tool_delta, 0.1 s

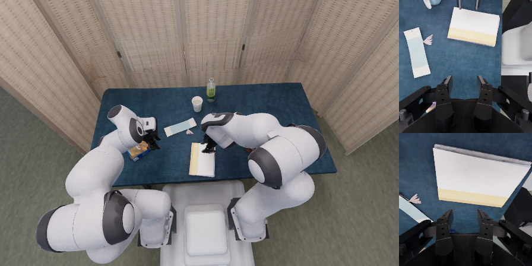R 4 1057 511, -53 85 -4, 10 2 -100, 44. L -240 961 491, 34 94 4, 13 0 -99, 44. Camera 1174, -2 87 50, 100 2 0

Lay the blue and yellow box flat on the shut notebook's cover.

R469484518497502494500 L468498505502500494501
